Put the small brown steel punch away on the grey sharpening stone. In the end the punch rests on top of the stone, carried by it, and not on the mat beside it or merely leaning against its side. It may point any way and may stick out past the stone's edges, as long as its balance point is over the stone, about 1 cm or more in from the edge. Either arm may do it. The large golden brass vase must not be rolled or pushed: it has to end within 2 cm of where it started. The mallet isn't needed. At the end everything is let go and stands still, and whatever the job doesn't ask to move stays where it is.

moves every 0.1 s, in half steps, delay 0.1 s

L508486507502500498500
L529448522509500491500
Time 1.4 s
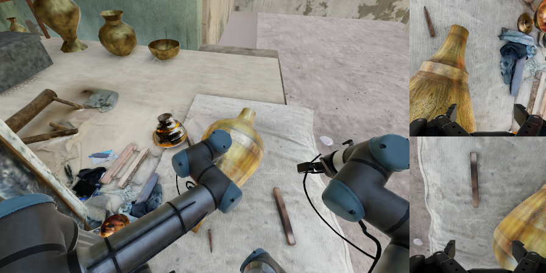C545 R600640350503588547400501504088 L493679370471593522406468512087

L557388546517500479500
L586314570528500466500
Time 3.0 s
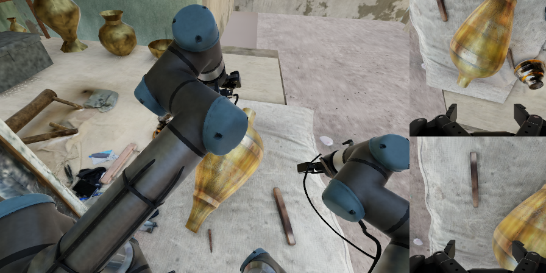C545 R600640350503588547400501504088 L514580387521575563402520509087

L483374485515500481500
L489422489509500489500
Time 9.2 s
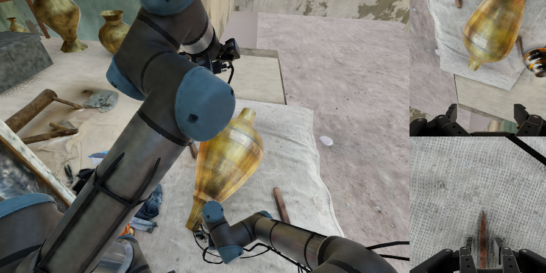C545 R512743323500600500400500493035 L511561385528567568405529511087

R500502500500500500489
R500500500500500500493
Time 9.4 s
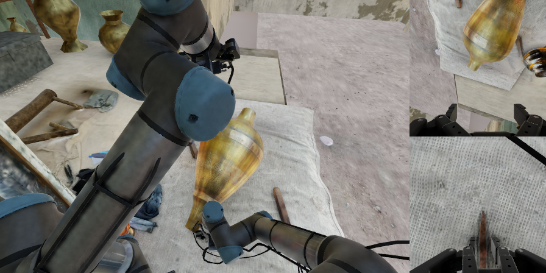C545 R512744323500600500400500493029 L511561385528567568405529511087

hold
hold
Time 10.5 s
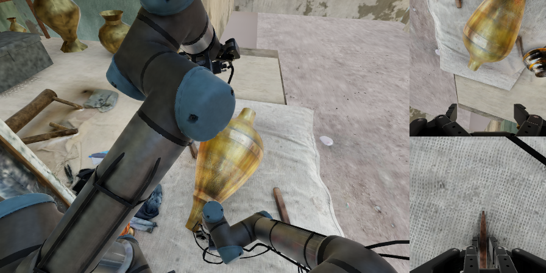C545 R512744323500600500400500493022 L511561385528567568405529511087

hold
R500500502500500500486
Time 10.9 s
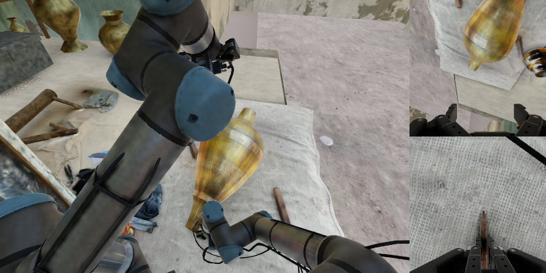C545 R512744323500600500400500493011 L511561385528567568405529511087

R500502500500500500489
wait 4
R500470498
R500440498
R498392498
R494352500
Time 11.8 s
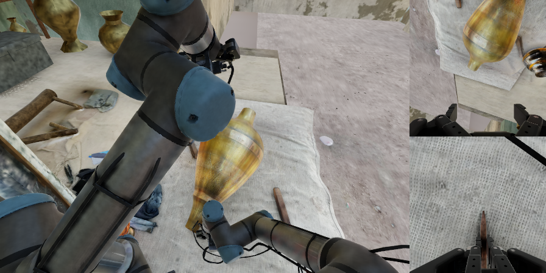C545 R512741323500600500400500493011 L511561385528567568405529511087

R478328503
R480360503
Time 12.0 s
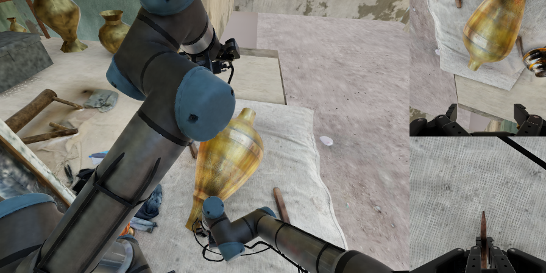C545 R511733323500600500400500493011 L511561385528567568405529511087

R468354506
R474396504
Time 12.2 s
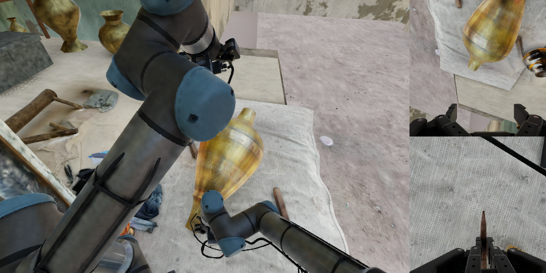C545 R510724324500600500400500493011 L511561385528567568405529511087

R480426503
R488456501
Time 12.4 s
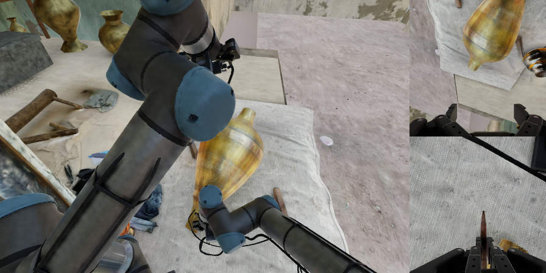C545 R508717324500600500400500493011 L511561385528567568405529511087

R494476500
R496488500
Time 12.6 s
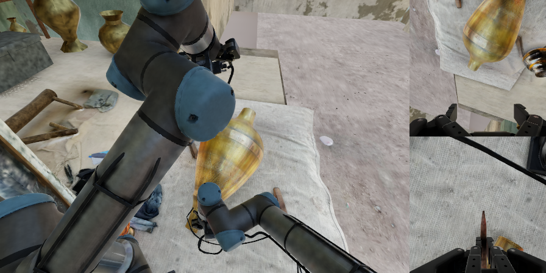C545 R507714324500600500400500493011 L511561385528567568405529511087

R498494500
R498496500
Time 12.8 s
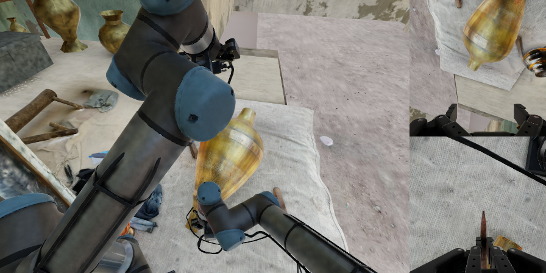C545 R507713324500600500400500493011 L511561385528567568405529511087

hold
hold
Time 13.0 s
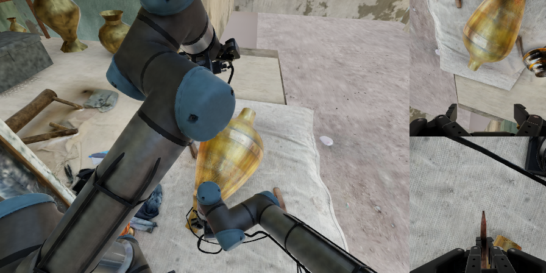C545 R507713324500600500400500493011 L511561385528567568405529511087

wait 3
R496500506
R483494521
R463486548500498500490
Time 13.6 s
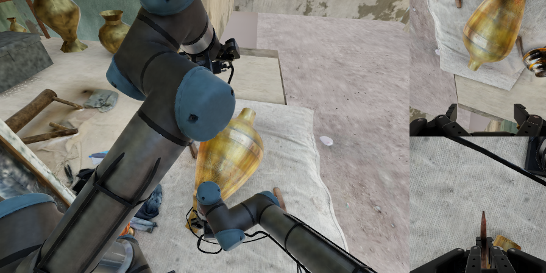C545 R507712324500600500400500493011 L511561385528567568405529511087

R437476578500496500490
R409472610500494500490
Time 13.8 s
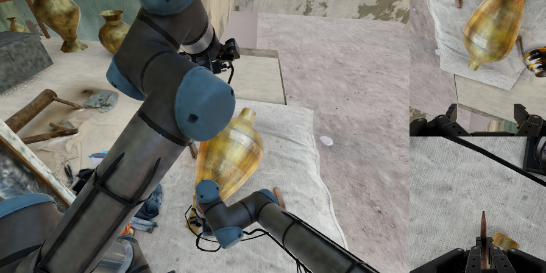C545 R506712326500600500400500493011 L511561385528567568405529511087

R383470639500492500490
R355476661500490500490
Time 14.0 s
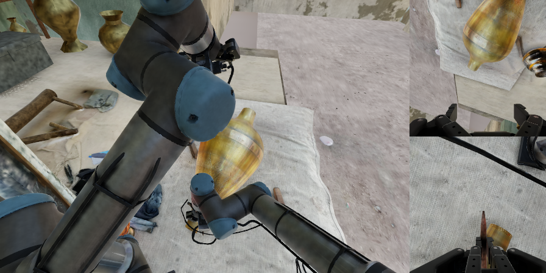C545 R500710333500600500400500491011 L511561385528567568405529511087

R332488676500488500490
R314504684498488500490
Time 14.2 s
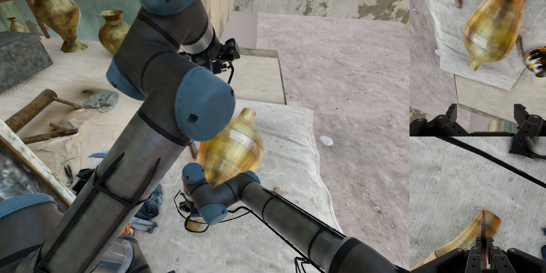C545 R492708342500600500401500489011 L511561385528567568405529511087

R353510643498490500490
R343526642498490500490
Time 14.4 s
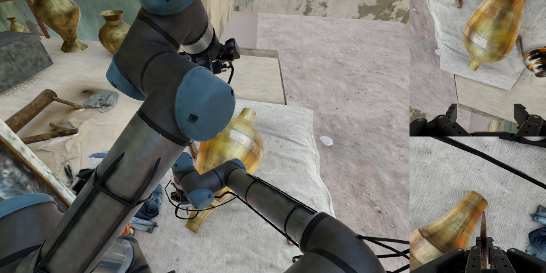C545 R481707353500600500401500487011 L511561385528567568405529511087

R333542638500490500490
R316560643500490500490
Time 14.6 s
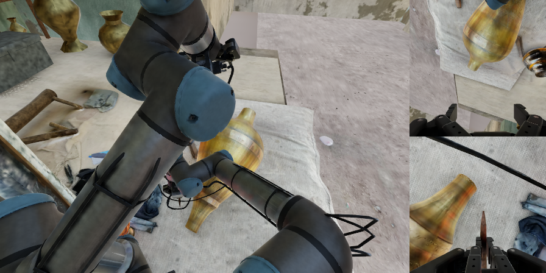C545 R472708362500600500401500485011 L511561385528567568405529511087

R305578640500488500490
R305594628500488500490
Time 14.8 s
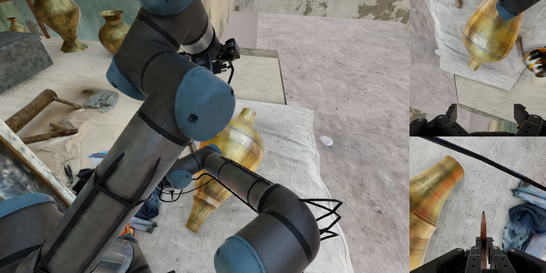C545 R461711371500600500401500483011 L511561385528567568405529511087

R317602610500488498490
R336606590500490498490
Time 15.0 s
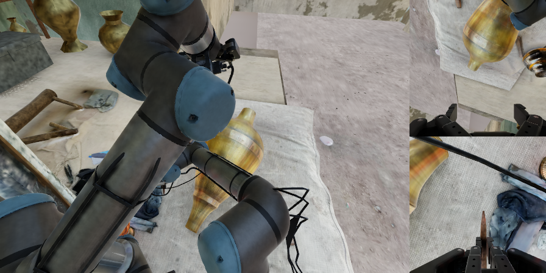C545 R452715377500600500402500481011 L511561385528567568405529511087

R359600569500492498490
R387588551498494500490
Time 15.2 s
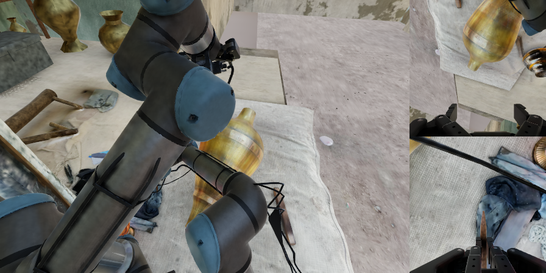C545 R439722385500600500402500478011 L511561385528567568405529511087

R418568533
R449546521
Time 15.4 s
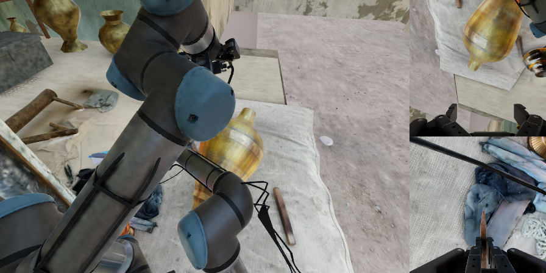C545 R432728388500600500403500477011 L511561385528567568405529511087

R471528510
R486516505
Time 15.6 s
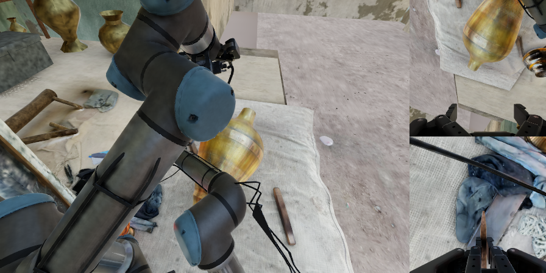C545 R428730390500600500403500476011 L511561385528567568405529511087

R494510502
R496506500
